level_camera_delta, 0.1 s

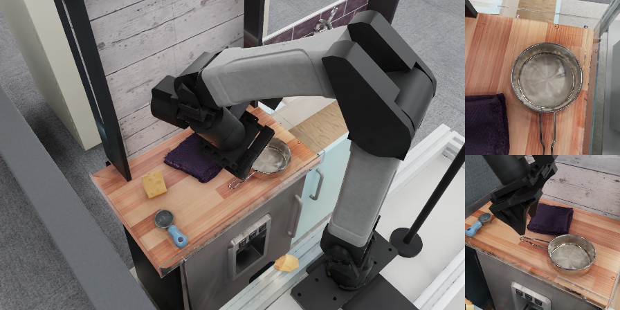R 0 629 487, 33 86 40, 75 2 -66, 56. Camera 706, 0 77 64, 100 0 0

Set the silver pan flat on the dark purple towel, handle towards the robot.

R526536509497499492499
